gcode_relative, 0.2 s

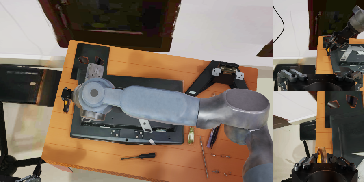R 485 216 62, 28 41 -87, -21 -86 -47, 25. L 292 327 188, 78 -22 -59, -25 -97 4, 103. Camera 153 29 1135, 29 -3 -96, -12 -99 0

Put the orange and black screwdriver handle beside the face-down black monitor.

T1 G91 G1 X3.7 Y5.7 Z-13.6 A0.0 B0.0 C0.0 S18.5
